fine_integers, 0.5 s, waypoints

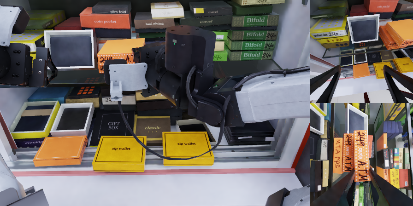R 267 50 310, 85 53 1, -2 2 100, 27. L 188 258 312, 85 -4 -52, -6 -100 -2, 97. Camera -228 -9 495, 85 3 -52, 4 -100 -1
26701,5032,30956,8665,16074,15968,2726,18756,25781,31184,27270,-1021,15320,9728

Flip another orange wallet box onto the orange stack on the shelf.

26613,5344,30745,8679,16062,16312,7219,18757,25775,31181,27270,-1021,15319,9820
